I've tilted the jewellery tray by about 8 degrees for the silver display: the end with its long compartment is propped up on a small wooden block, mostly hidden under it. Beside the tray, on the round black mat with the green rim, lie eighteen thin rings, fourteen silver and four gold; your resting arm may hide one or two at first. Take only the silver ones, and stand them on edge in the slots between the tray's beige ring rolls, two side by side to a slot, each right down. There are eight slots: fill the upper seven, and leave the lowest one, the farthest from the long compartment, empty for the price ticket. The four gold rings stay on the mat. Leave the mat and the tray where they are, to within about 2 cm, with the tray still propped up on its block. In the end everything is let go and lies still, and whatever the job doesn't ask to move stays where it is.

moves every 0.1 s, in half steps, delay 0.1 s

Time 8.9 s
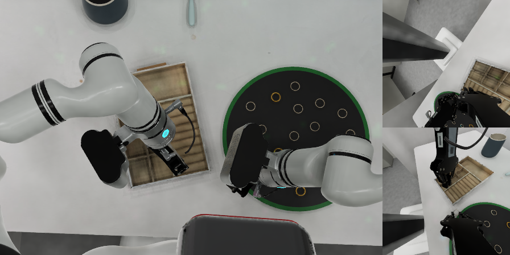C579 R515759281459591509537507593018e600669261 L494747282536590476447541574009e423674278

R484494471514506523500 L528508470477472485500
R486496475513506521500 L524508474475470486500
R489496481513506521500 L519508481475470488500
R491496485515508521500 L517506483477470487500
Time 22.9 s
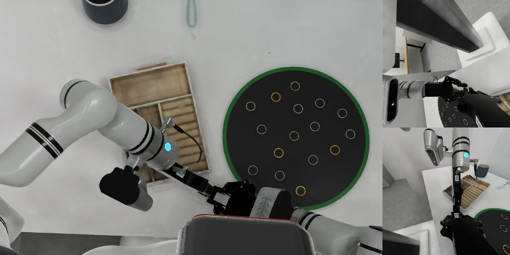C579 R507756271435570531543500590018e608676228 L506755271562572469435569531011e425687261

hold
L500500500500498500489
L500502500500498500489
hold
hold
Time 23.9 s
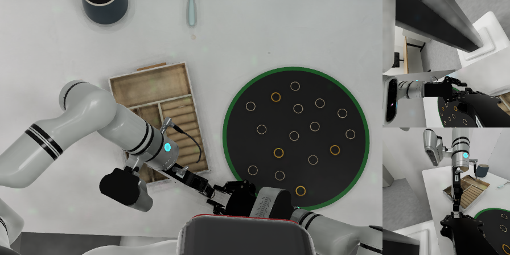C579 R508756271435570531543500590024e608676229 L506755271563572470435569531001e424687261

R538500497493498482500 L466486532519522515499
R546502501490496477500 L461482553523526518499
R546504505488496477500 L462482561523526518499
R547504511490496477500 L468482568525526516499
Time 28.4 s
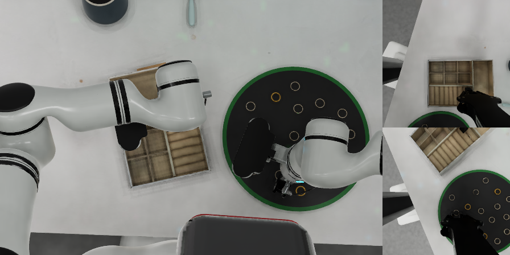C579 R542767281501600500543500590018e590662273 L486759312497599514478486596001e443671288

R500502498500500500495
R500502498500500500506
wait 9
R500490498500500506500 L500496500498500500514
R498478498503498512500 L500492500498500500509
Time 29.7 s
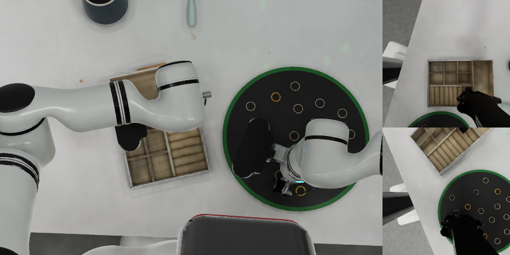C579 R541766280500600500543500590018e591662273 L486759312497599514478486596003e442671288

R486472497507496518500 L500474498494496494505
R470472494509494521500 L502458498489490489500
R459478487508496524500 L505458482483484485500
R455486487508496526500 L509462461479482483500
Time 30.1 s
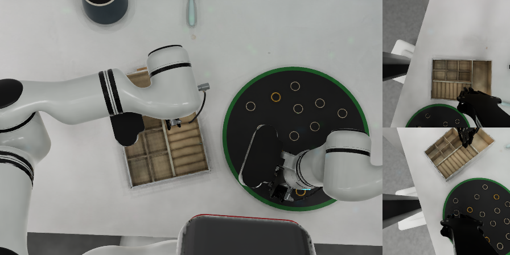C579 R536762278486599504539502592018e598661269 L487753310503600507472494596011e440670288

R453490487508496526500 L515476447477482482500
R455492485508498524500 L516488443477480482500
R453492485510500523500 L518494439477480482500
R451492483510500525500 L520498437477480482500
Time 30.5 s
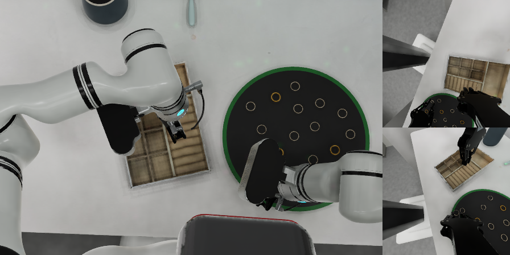C579 R526760276469594509537503593018e603664262 L491748300516598493460514591011e434671286

R451492483510502525500 L522502436477478484500
R455494487510502523500 L526502438477478484500
R461494489510504523500 L528504438477478484500
R467494492512506523500 L526508440477476484500
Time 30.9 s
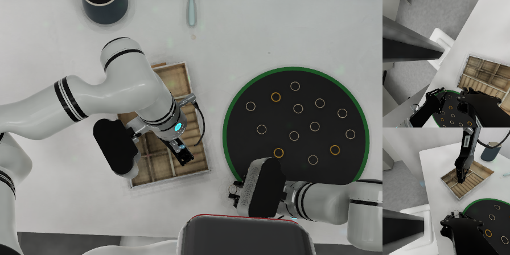C579 R517758273453587516537503593018e607670251 L496749287530593480449533580011e430677279

R475496492514506523500 L525508448477476485500
R480496493514506523500 L523508456477476485500
R486498495511506519500 L520508467477474485500
R486498497509506515500 L516510473477472487500
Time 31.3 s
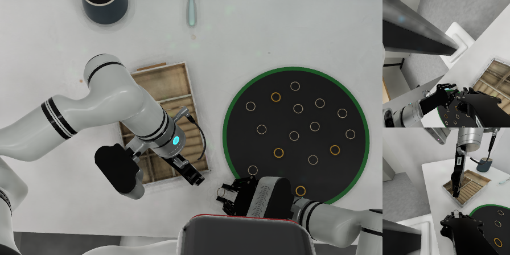C579 R512757272440576526541501591018e609674236 L501750277544586472441550563011e427682271

R486496497507504512500 L515508481477472487500
R486496499505504508500 L513508483477472487500
R486494501 L511508489481476489500
R486494501 L511508491485480491500
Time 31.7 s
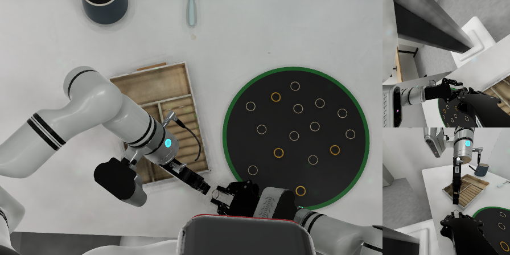C579 R509757271436570531543500590018e609676229 L503752273556577469436564542011e425686264

R492494503 L512508495490486495500
R496496502 L510510495494490496500
L508506499498494496500
L506506498
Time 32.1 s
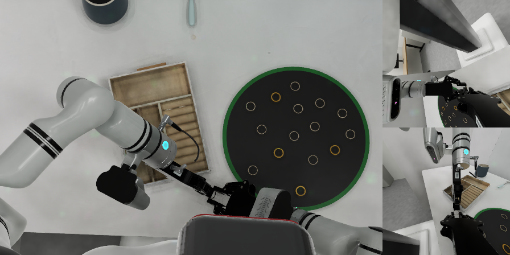C579 R507756271436570531544500590018e608677228 L505754272562572470435569532011e425687260

L508508497
L506508500
L502504502
hold
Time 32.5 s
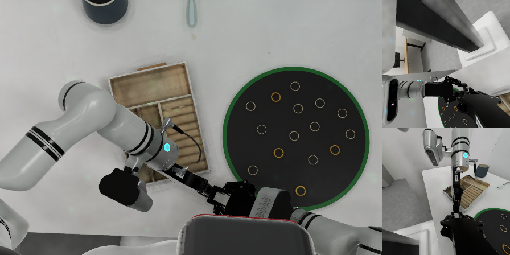C579 R507756271436570531544500590018e608677228 L506755271563572470435570531011e426688259

hold
hold
L500502502500500500489
L500502502500500500489
hold
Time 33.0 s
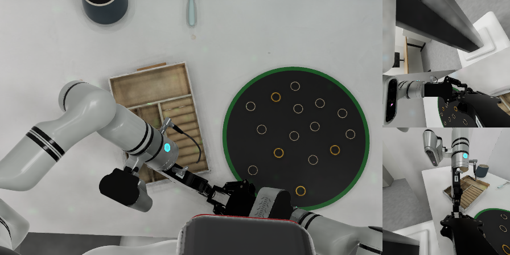C579 R507756271436570531544500590018e608677228 L506755271563572470435570531002e426688259

hold
hold
hold
R500500498500500500514
R500500498500500500506 L500498502
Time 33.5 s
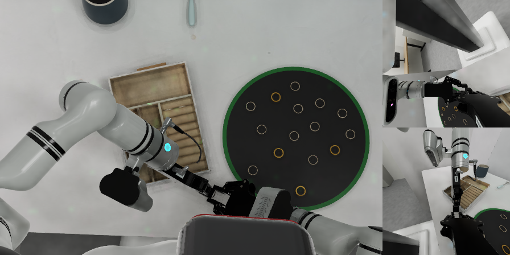C579 R507756271436570531544500590020e608676228 L506755271563572470435570531001e426688260

R524500500497500492500 L487492513509510507499
R550502501495500482500 L472488524517520515499
R567506510493500478500 L470486536521524517499
R571506517493500478500 L473488542521524517499
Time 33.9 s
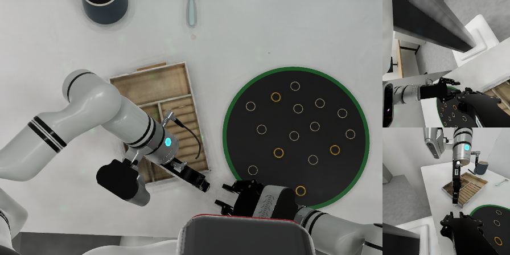C579 R513756271441575529543499590024e610674231 L503753275555578471434563542001e426686264

R572504525493500478500 L479488544521524517499
R572504525493500478500e520456567 L481490545519524517499
R570504527493500478500 L485490545519524517499
R570506527492500476500 L485492547521524517499
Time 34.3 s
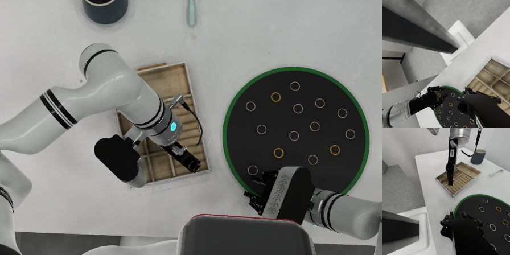C579 R527757275453585524543498590024e615666242 L499751284541588475436548561001e429681274

R568506530493502478500 L487494547521524517499
R568506530493500478500 L487494549521522517499
R568510530491500479500e494448565 L489494549519522517499
R564508530491502479500 L489496547519524517499
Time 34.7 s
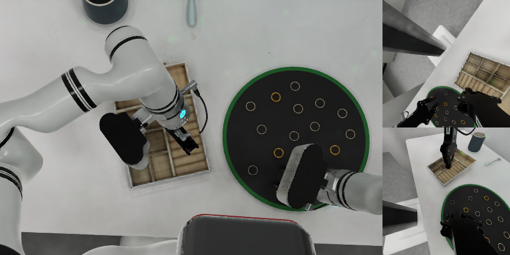C579 R541759280466592519543497590024e615657254 L496750294527595483443530577001e434675282

R554506528491502479500 L493498545521524517499
R546506523491500481500 L495500542521524515499
R535506518491500481500 L494504536519524515499
R533506516489502479500 L496506530519522517499
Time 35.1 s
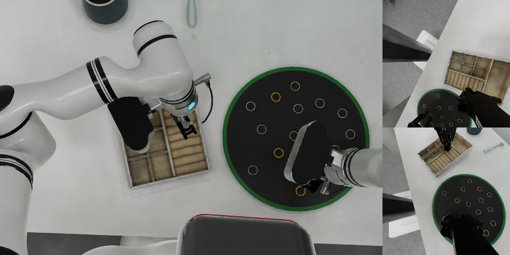C579 R551760285481597512543498590024e611650265 L494750304513599494455512588001e441671287

R521506511489500481500 L499506522519524517499
R517506511489500483500 L499506518519524517499
R512506505489500485500 L501508512517520513499
R511504507491502487500 L502510506515518511499
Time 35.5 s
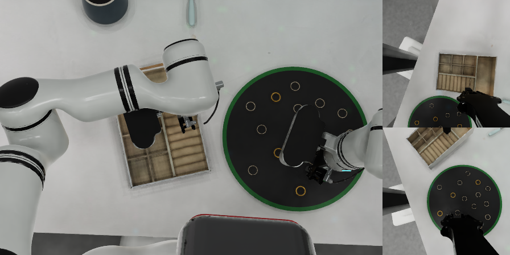C579 R556762287494600504543499590024e604647273 L493752309501600507470494595001e446670289

R508508503493500490500 L502512502511512507499
R508510503496500494500 L504512500506508504499
R504506502 L502508498
R502508502 L500510496
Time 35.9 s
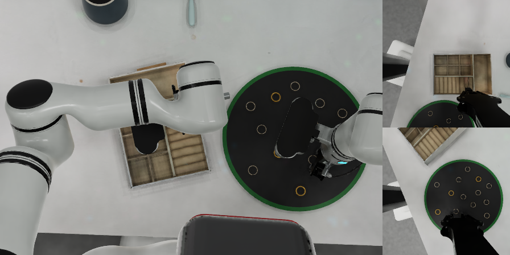C579 R558763288500600500543500590024e600648276 L493754310498599514478486597001e449671289

R500512500 L500514496
R500508498 L500512496
R498504498 L500504496e502492506
L498502496e502492506
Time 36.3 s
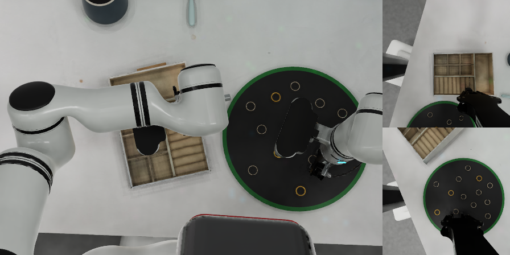C579 R558765288500600499543500590024e599649276 L494756310498599514478486597001e449671288

hold
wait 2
R502502500
R502504500 L500502498
R500506500 L500504500
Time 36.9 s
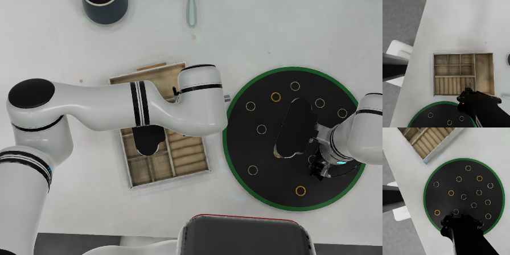C579 R558765288500600499543500590024e599649276 L493756309498599514478486597001e449670289

R500506500 L500506500
R500506500 L500506500
R500504500 L500506500
R498504500 L500506500
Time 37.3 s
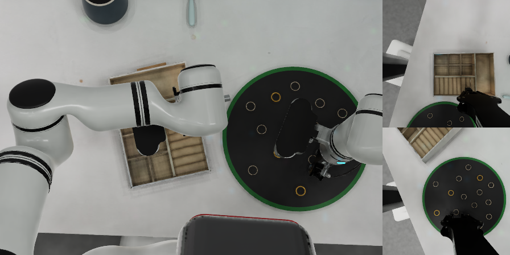C579 R558766288500600500544500590024e599650276 L494756310498599514478486597001e449670289

R500506500 L500506498e504492506
L498506498e502492506
L500500502
hold
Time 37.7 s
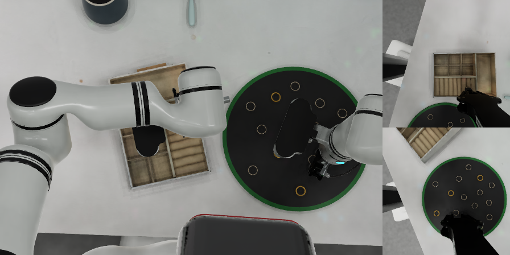C579 R558767288500600500544500590023e599650276 L493757309497599513478486597001e449670289

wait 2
R500502498500500498495 L500504502500500502506
R500502498500500498495 L500510502
R500504498500500500492 L500512502
R500504500500500500493 L500512502
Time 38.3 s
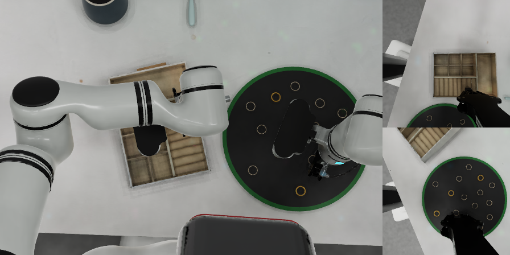C579 R558767288501600500544500590019e598650276 L493759310497599514478486596001e450670289

R502502500500500500494 L500508500
R502502500500500500495
R502502500500500500495
R502502500500500500506
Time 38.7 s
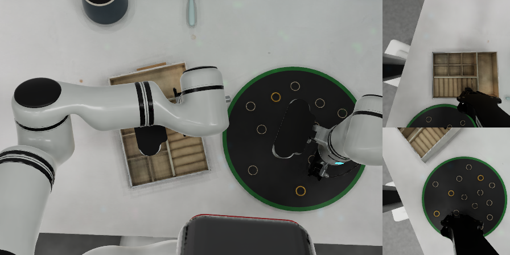C579 R558767288501600500544500590018e598650276 L493760310497599514478486597001e450670289

hold
hold
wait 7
R500490500502498506500 L500496500500500500514
R500478500503496512500 L500492498500500500509
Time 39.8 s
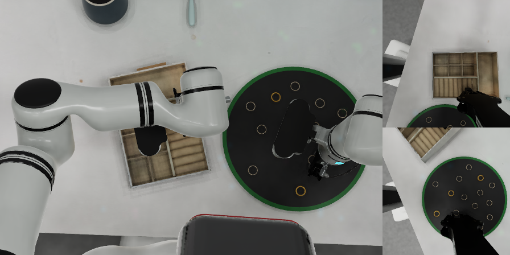C579 R558767288500600500543500590018e599650275 L493760310497599514478486597003e450670289

R482472493505496516500 L502472496496494494505
R461474487507498518500 L502456494489486489500
R443480480505494522500 L497458488485482485500
R443486482505494520500 L497468480483482485500
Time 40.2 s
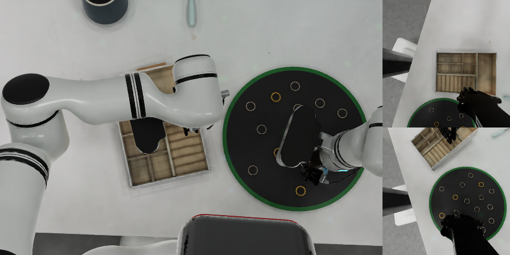C579 R552762285488599503540502591018e605648272 L495754308502600508472493596011e447669290

R443490480507496520500 L498478470483482485500
R438492478507498522500 L502484464483482485500
R438494476505498522500 L503490460481482485500
R436494476507498520500 L503494460481482485500
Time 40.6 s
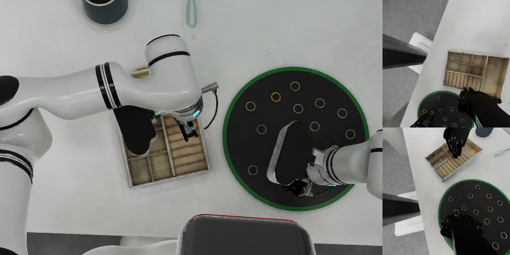C579 R540760281474596508538503593018e608652267 L495749302513599497461508592011e440669289

R436494476507500520500 L505496460481480485500
R434492474507500522500 L507498459481480485500
R436494478507500520500 L507498459483482487500
R436494476507500520500 L507498457481482487500
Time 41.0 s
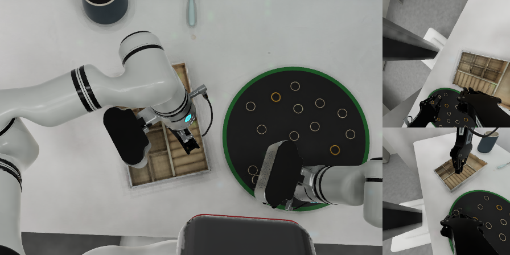C579 R528759277461591513537503593018e609660260 L497749294524596486451524584011e434672285

R445492482509502519500 L509500459481480485500
R453494483509504519500 L507502459481480487500
R461496489509506519500 L507502459481480487500
R467496490509506519500 L511502459481480487500e481530457
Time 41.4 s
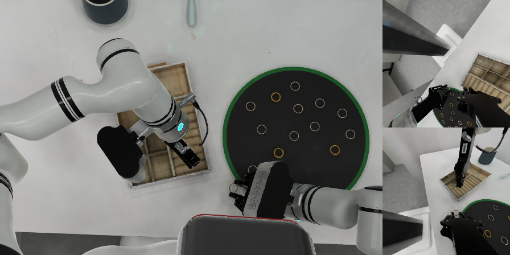C579 R517758273449584519538502592018e609669249 L499749285536591478444540572011e429676279

R475496492509506519500e506520443 L511506459481478489500e485530455
R478496493509506519500 L513508457481480489500
R484498495509504515500 L516506465481480487500
R486498497509504513500 L514506469481478487500
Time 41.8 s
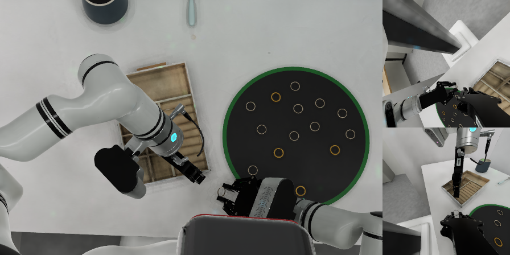C579 R512757272439575527542501591018e610673237 L501750278546584473438553558011e425682271

R486496499507502510500 L513508477481478489500
R486498497502502506500 L511508481481478489500
R486494499 L511506487483482489500
R486494499 L509506489485484491500
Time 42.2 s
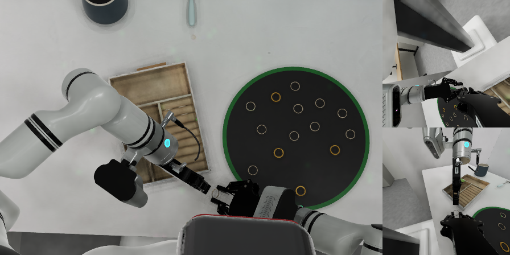C579 R509757271435570530543501590018e609675231 L503752273557577470435564541011e424685264

R492496501 L512506495490488495500
R496498502 L512508495494492496500
L510504497
L508504495
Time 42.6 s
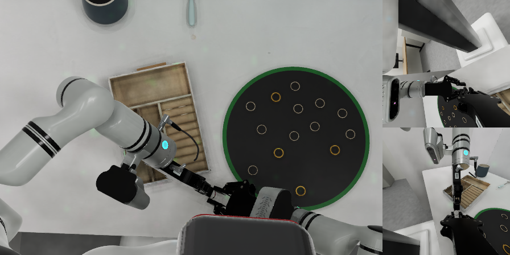C579 R508756271435570531543501590018e608676230 L505754272562573470435569532011e424687261

L508506495
L506506498
hold
hold
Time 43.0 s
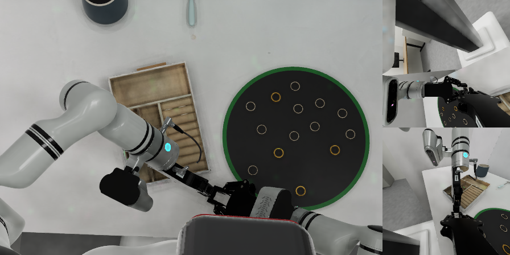C579 R508756271435570531543501590018e608676230 L506755271562572470435569531011e425687260

hold
hold
L500500500500500500489
L502502500500500500489
hold
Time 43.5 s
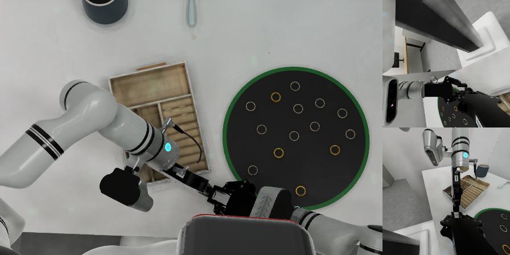C579 R508756271435570531543501590018e608676230 L507755271562572470435569531002e425687260

hold
hold
hold
R500498500502500500514
R500496500502500500506 L500498500
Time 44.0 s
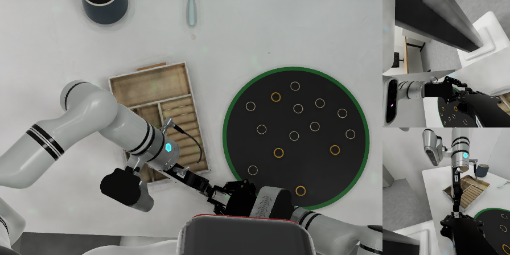C579 R508756271435570531543500590020e608676231 L507755271562572470435569531001e425687261

R512500497495498490500 L483492515509510507499
R526504494491498481500 L466484532519522515499
R532504502490498477500 L461484547523526518499
R534506504490496477500 L463486551523526518499
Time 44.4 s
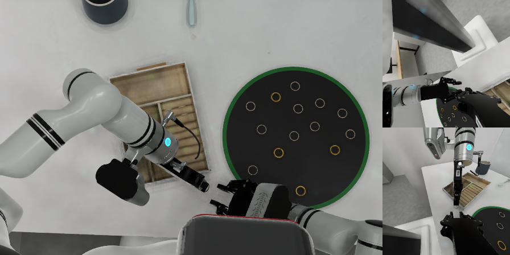C579 R510756271441576527542500591024e608675236 L503753275554578470434562543001e425684266

R533504512490496477500 L468486554523526518499
R531506516490498477500 L470488556523526518499
R529504518490498477500 L474488558523526516499
R527504516490498477500e473476574 L474490558523526518499
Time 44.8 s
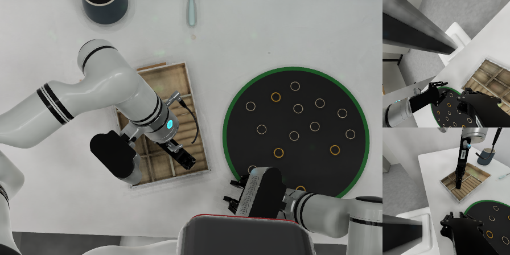C579 R517757273454587520541500591024e606671249 L496751286539589475437545564001e427678276

R523504516490500477500 L474492560523526518499
R523508518490500477500 L476494560523526518499
R523508520490500477500 L480496555523524518499
R523508520490500477500 L483498547523526516499
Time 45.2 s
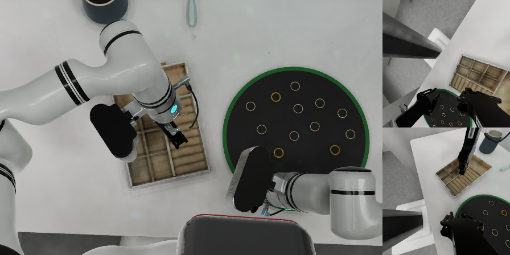C579 R522758276469594513541500591024e600667263 L491750297522596485446525580001e432672284

R521508521491500479500 L487502539523526516499e527494512
R519508519491502479500 L490502533523526518499e529498510
R519510517490502477500 L497506520521526519499
R513510513490502477500 L499506518523526516499
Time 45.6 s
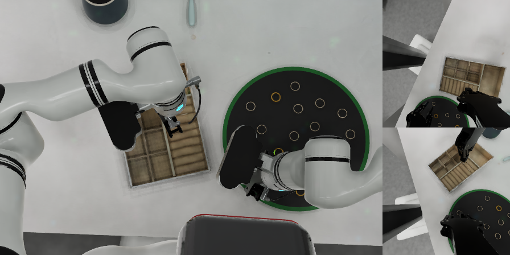C579 R526760280485599507542500591024e591664271 L488751305508600499460504592001e437670288

R511508509491502481500 L499506514519522515499
R507508508491502483500 L501508510517520513499
R506510506495502488500 L502510506511514507499
R504512504498502494500 L504510500506508504499
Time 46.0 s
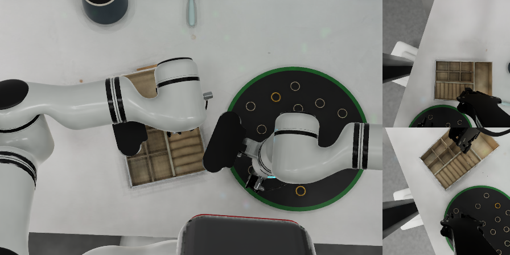C579 R528762282498600501543500590024e581662276 L487753308498599511475489596001e442670288

R506510502 L500506502
R504510502 L502508498
R500512500 L502512500
R502510500 L500510498
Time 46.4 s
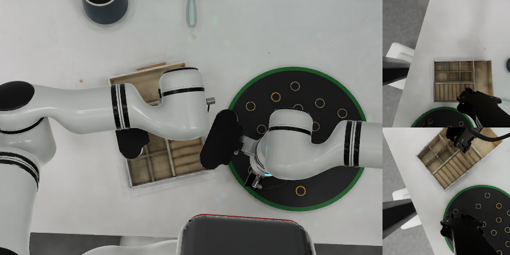C579 R528764283500600500544500590024e579663276 L487755308497599514478486597001e443671288

R502504500 L500504498
hold
hold
R504502500
R504502500
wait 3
R500502500
R500504500 L500502500
R500506500 L500504502
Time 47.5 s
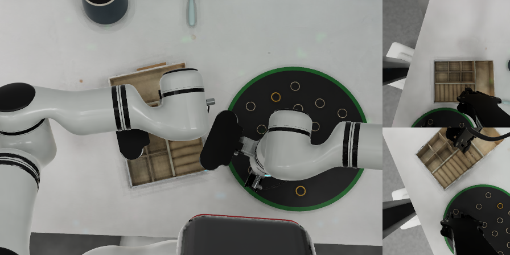C579 R529765283500600500544500590024e579663276 L487755308497599514478486596001e443671288

R498506500 L500504502
R498504500 L500504500
R498504500 L500506500
R500506500 L500506500
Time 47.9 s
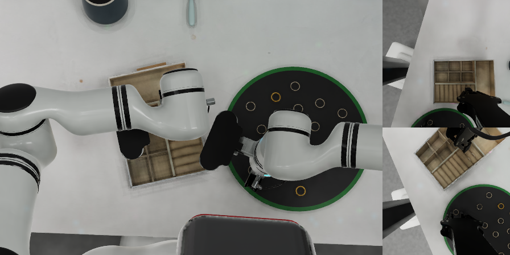C579 R529766283500600500544500590024e579664276 L487756308497599514478486596001e443672288

R498506498 L500504500
R498504498 L500502500
hold
hold
